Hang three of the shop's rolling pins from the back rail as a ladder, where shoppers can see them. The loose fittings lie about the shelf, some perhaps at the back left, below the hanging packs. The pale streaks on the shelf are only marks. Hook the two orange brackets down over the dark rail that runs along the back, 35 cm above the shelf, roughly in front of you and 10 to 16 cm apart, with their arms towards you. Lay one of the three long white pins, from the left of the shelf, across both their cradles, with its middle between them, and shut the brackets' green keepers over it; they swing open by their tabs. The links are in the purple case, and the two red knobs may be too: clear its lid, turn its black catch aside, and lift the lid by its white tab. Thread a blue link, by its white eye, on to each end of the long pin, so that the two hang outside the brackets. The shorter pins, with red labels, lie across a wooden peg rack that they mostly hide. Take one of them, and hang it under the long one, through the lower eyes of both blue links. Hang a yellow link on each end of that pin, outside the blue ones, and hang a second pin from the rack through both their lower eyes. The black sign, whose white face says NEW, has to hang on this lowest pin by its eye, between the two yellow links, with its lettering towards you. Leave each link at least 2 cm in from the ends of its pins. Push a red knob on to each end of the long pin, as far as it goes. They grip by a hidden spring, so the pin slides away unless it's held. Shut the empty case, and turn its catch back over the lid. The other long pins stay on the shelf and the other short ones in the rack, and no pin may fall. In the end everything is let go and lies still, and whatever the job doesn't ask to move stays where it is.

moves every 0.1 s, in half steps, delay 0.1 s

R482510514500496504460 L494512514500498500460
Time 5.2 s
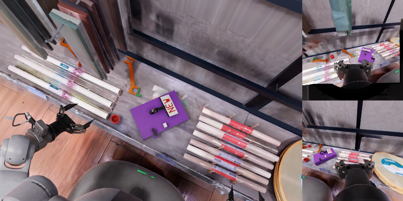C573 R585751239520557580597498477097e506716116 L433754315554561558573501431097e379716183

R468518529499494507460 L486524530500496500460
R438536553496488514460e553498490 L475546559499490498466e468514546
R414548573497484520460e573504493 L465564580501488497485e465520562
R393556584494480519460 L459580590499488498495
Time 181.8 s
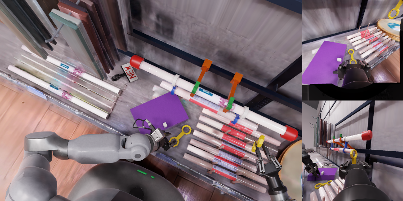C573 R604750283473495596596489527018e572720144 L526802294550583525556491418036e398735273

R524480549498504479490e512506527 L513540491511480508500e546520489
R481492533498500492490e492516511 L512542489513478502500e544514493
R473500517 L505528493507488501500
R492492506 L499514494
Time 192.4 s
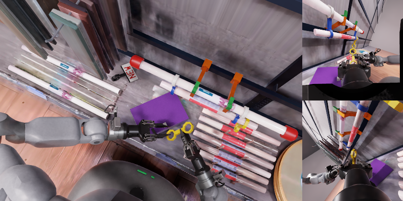C573 R530765298457483589551576539017e542740151 L518765295597526504511475404036e366703284

R508502494 L487498500
R508502494 L487496500
R508500494 L487496500
R508502494 L490498503
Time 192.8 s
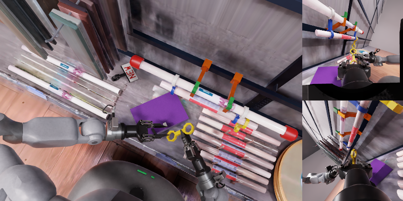C573 R530765297457483589551576539017e542740150 L516765295597526504511475404036e365701283

R505500497 L496500502
R504500500 L498500501
R504500500
R504500500
R504500500
R504500500
hold
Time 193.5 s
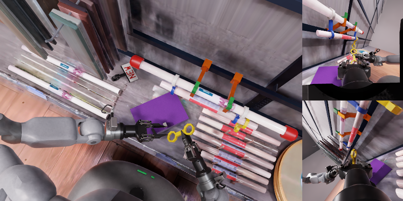C573 R531766296457483589551576539017e543740150 L515765295597526504511475404036e364700283

hold
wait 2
L494508519490492498500
L488518538481482494500
L476540574466468491500
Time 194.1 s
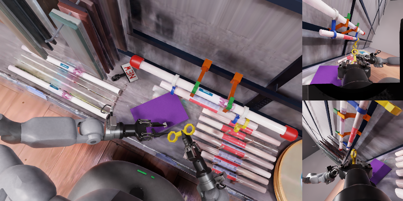C573 R531766296457483589551576539017e543740150 L515765298597524507514470406036e364701283

L469552596450458488500
R493500522498504496490 L464556615446452483500
R487500543496510493490 L464552619444452480500
R466494581493520488490 L465548621443454478500e516550466
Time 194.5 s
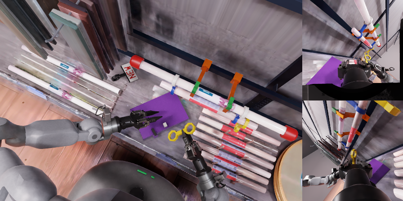C573 R532767299459486590554576536017e541741151 L509773318594520529535436432036e365707279

R454496609491528482490 L466540623444454475500e517552464
R435490621496532484490 L465530621442456472500
R428494624497536486490 L464526619443460469500
R414502623499540489490 L463520617443462469500
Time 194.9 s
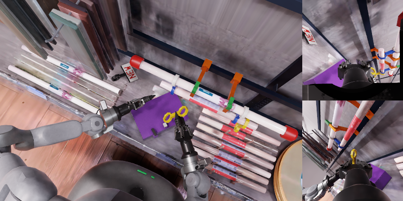C573 R525769320480497598571569517017e529746160 L502781343585520550533408479036e369716274

R409504619502542492490e408520603 L461520609440464468500
R403504604503538494490e469514607 L465516591446470472500e518528483
R399498588503530489490 L469514573456478476500e516524483
R411494559502516487490 L475510547469486485500
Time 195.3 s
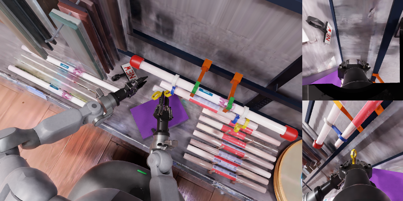C573 R511769345515495599578562491017e518750182 L494784365576525560509405529036e373721271

R427490537502506487490e541496580 L482508530483490493500
R454490520501502488490e533494553 L487508523482492492500
R464488513502498490490 L486508525476492488500
R468458508506492477490 L466516543459484483500e516526475
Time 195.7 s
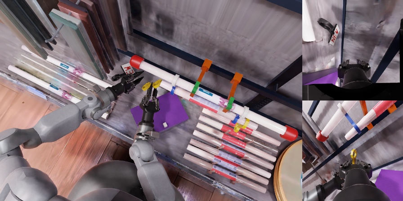C573 R501766350518493598582556489017e525749195 L490786371574530560500410545036e375724269

R462424509507486462490 L451522553442478476500e524536469
R482400496510476459490e600488501 L434534551433474477500
R502396478510468459490e636478487 L426540544432474479500
R530436471506480472490 L415550527428470479500e610580446
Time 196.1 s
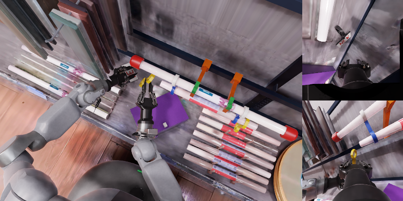C573 R497752351502486599594534503017e534748196 L481792378571544555482437575036e381731264

R536472470504494491490 L406560516426468485500e595548488
R516494483 L412560506434470490500
R506498494 L420560495443476494500
R497496499e518492508 L442554488456484498500
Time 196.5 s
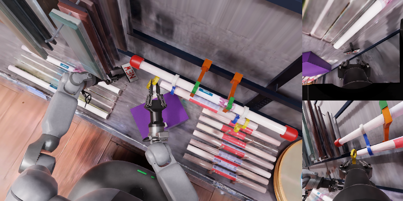C573 R502747347496484599596526509017e547746193 L463804380566563541460483590036e397740261

R497496499e520492512 L458538493470488498500e534504521
R495498498 L482518496486494499500e532506508
R495500498 L500506500496496497500
R496496500 L505502497
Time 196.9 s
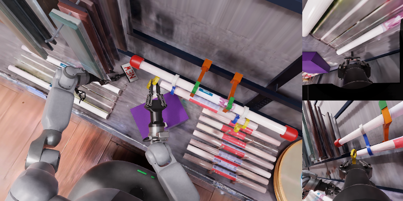C573 R502747347496484599596526509017e549745194 L455811379563570534454499589036e401740264

R497496499 L504502498
hold
hold
hold
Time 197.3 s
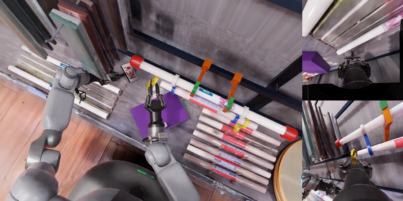C573 R501746347495483598596526509017e549745194 L456811378563570534454499589036e402740264

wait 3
R510498493496500500490 L514512506495500507500
R518496483493502499490 L527524513491500516500
R524494481 L542528516489502522500e562496544
R522498486 L540534515486502525500e571494548
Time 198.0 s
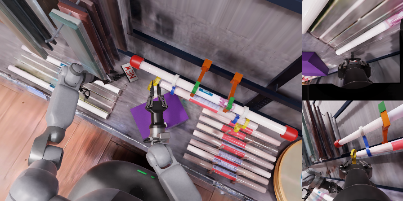C573 R503745345496486599596526508017e551744192 L458815380557576531453499588036e405740268

R515506494 L536524512488500516500
R505508497 L518518508492500511500
R504514498494500494490 L504516500495500507464
R507520496491500487490 L505506497499500503464
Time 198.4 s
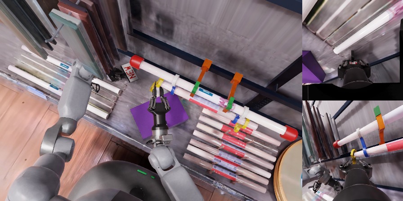C573 R506747343496488599597525507017e554743190 L464820382547585525454500589024e415738275

R514514492487500475490 L500502500500500500477
R518508491485500467490 L499500498500500500489
R525500487486500469490 L499488498503500494489
R526498484486500474490 L501476497506500486489
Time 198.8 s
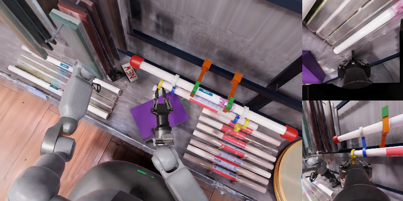C573 R509749342495498600600509505017e559741189 L464819382548584525454500589012e415738275

R527496483492500486490 L495462487510500481490
R526496484 L493456479512500480490e497526443
R518502491 L493470483509500486490e511518460
R514502492 L500472487507500487490
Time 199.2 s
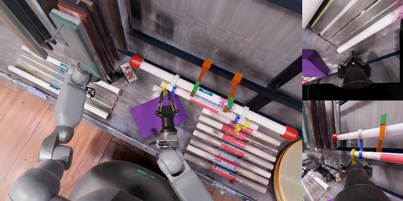C573 R514748339495503600600500505017e564738187 L463814379557576530454500589012e413742267

R512498493 L496470484507500487490
R515500494 L494476480506500490490
R513500495 L499478485504500491490
R509500495 L500480491504500491490e516508480
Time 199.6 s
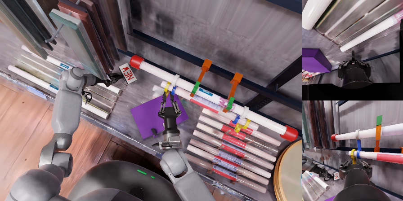C573 R516748338495503600600500505017e566737185 L463808375564569533454500589012e413744260

R505500497 L498488496e521506489
L500490496
L500486496503500496490
L499486494504500495490
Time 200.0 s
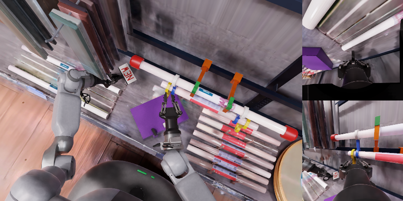C573 R517748338495503600600500505017e566737184 L462807374566567534454500589012e415745258

L498490492503500494490
L499488494
L497490495
L501492497
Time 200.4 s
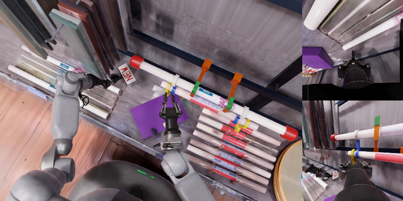C573 R517748338495503600600500505017e566737184 L462805373567565535454500589012e414746256

L502496499e511502499
Le511502499
L503496501
hold
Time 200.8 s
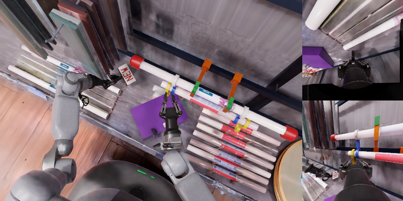C573 R517748338495503600600500505017e566737184 L462805372567565535453500589012e415746256

hold
hold
hold
hold
hold
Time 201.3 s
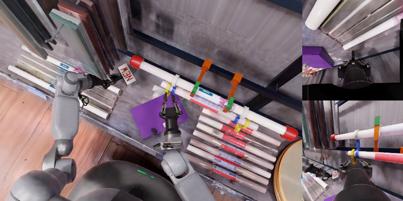C573 R517748338495503600600500505017e566737184 L462805372568565535454500589012e415746256

hold
R507500496
R514500492
R512498493500500500522
R504498498502500499522
R498498501502500499519
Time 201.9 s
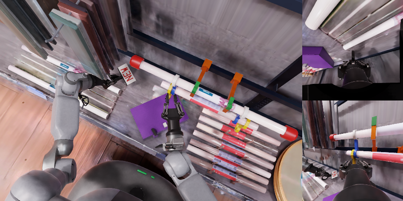C573 R519748337495503600600500505026e568736183 L462805372568565535454500589012e415746256

R497502499500500500506
hold
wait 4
R501500477
R503498455
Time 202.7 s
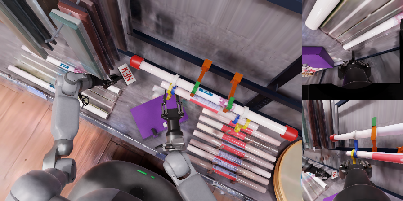C573 R519748336495502600600500505038e568736181 L462805372568565535454500589012e415746256

R517506425493508508500
R528510408489516517500
R547524418481530537500e466506419
R567534439475544552500e437524434
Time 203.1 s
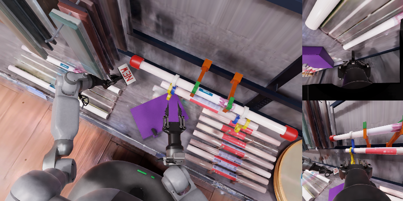C573 R523752321504509599599510495038e567735170 L462805372568565535454500589012e415746256

R579534444473552555500
R583532442474552557500
R588536435475552554500
R594538430477550551500e427518464
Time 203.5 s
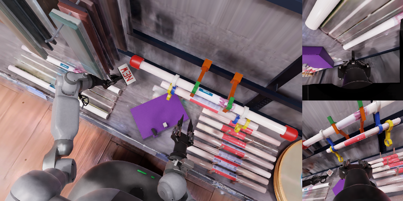C573 R539763307529538588579542455038e555739159 L462805372568565535454500589012e415746256

R577530441482540539500e437512468
R569524450488532529500
R545512469493520517500
R530508480496512509500
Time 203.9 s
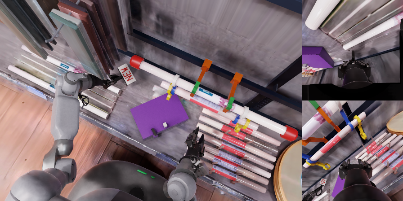C573 R554771294538558572550552431038e545741153 L462805372568565535454500589012e415746256

R528512476498512513500
R539522463493518517500
R565536438489526526500
R580546421488532536500
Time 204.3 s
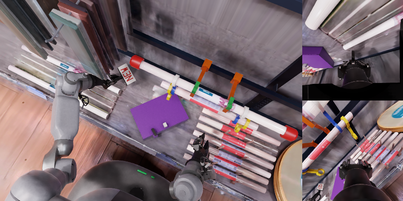C573 R558775288537566566537554425038e543740151 L462805372568565535454500589012e415746256

R594554405488536541500e467490459
R597556401489536542500e464490462
R589564396487534548500
R587566395487532552500
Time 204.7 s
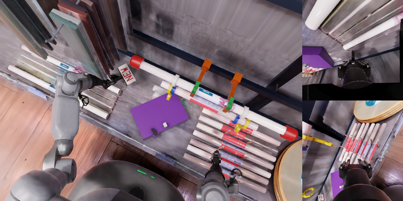C573 R572788270525582551501553415038e539738143 L462805372568565535454500589012e415746256

R580564399488530550500
R572560405487526548500
R553546429490520537500
R546532451492514523500
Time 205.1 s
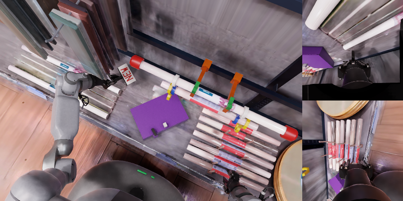C573 R583801251500591541468539414038e540736141 L462805372568565535454500589012e415746256

R522516477495506512500e532486492
R516504492e526486489
R505500497
hold
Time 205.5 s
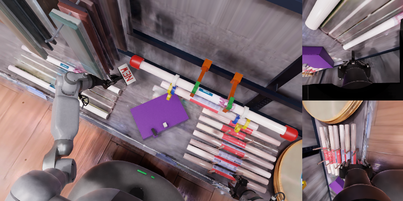C573 R587803247495592539461534414038e545735141 L462805372568565535454500589012e415746256

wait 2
R502518508
R500538516
R495552521
R492556523e508506516
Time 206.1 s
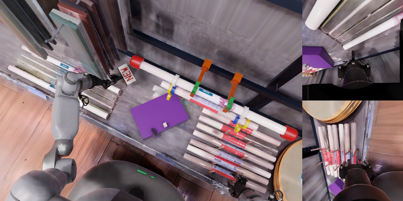C573 R588808249496592539461534414038e545735142 L462805372568565535454500589012e415746256

R493544517e512502510
R498530508
R502512504499500498480
R501504502500500500480
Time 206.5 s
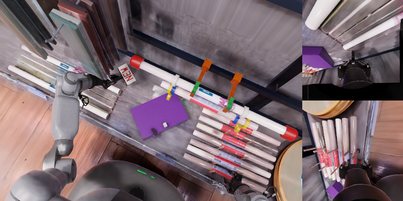C573 R587816252495592539461534414035e546736145 L462805372568565535454500589012e415746256

R498500501500500500486
R499500498500500500489
R500500500500500500489
R498500501500500500489
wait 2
R498478496
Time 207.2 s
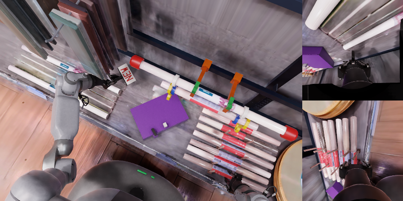C573 R587816252495592539461534414030e546736145 L462805372568565535454500589012e415746255

R497458495
R499422494 L498496488509508509490
R502398495 L495492473519514519490
R493386513505498493490e536470474 L495488457529522532490
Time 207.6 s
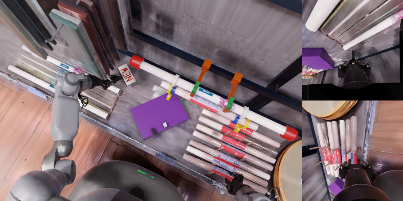C573 R585806251494592538460533414030e547735143 L461804371566566536457494590012e414746253

R480386531507498487490e540468477 L497482447534530538490
R448398559514496479490 L500480462526524532490
R421412585520496474490 L498484479516516521490e448492478
R386432592525496482490 L498484488514512518490e447488490
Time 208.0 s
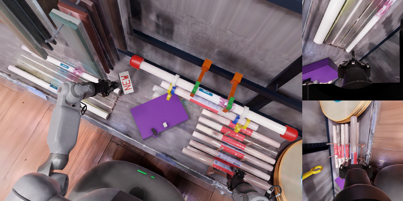C573 R580786258506590543464542417030e550732140 L460802362556573539476469592012e408747243

R375442594526496489490e477522521 L496492484512512518490
R369460586526498498490e466524521 L502482470520524533490
R364472581527496504490 L496472463529534550490
R362492573526498511490 L504460461533542557490
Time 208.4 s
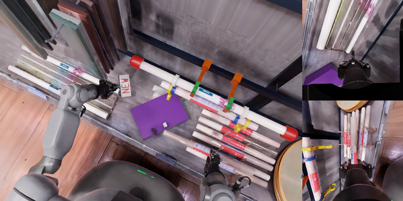C573 R558776276512580558468559426030e543737144 L458799358545579541497455589012e398744241

R364500572528498514490 L511458460534546559490
R390506561527498513490 L512456462532548560490
R415508552524498510490 L514460463529548559490
R451506535516498505490 L515458469529548559490
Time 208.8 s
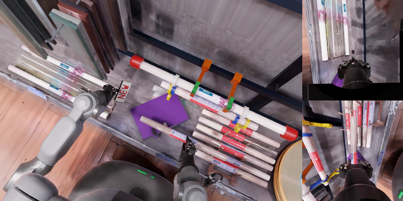C573 R534776289506568573464570438030e530740145 L458792351522584550547446570012e386739243

R472502524510498502490 L518460470527548560490
R482492534516498496490e513502507 L522460473527550560490
R477482551524496494490e517504511 L524462473529552559490
R495462571529490478490 L525464475528552557490e493486529
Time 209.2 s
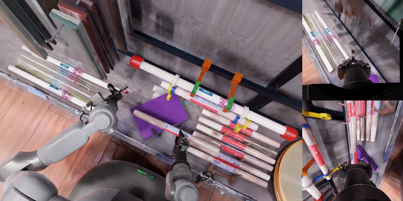C573 R528775297506558581465577447030e528741146 L460783346505577563587466535012e379734252

R515440592536486465490 L527468474528552557490e496492518
R534444581529488469490 L532470476531552554490
R546468557516492478490 L535476477531552554490
R551484527508496489490 L545482478529544546490e504500507
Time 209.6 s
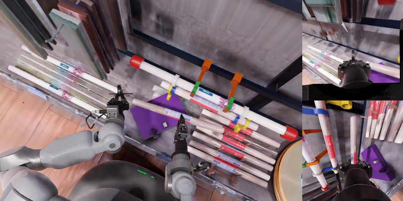C573 R531765313508539592485591462030e533743153 L466775342502562579600503495012e378731258

R554492508 L553488476525538539490e514510497
R535498497 L552502475511522521490
R519494501 L546506480503506505490
R504494503 L526500493
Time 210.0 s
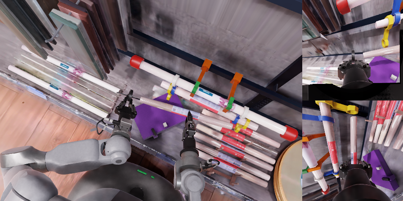C573 R539765314508538592488592464030e538743154 L477772338508550586594526476012e380733259

R504494503 L507504496e508508489
R504494503 L496504500e499504489
R504494503 L499504498
R503494501
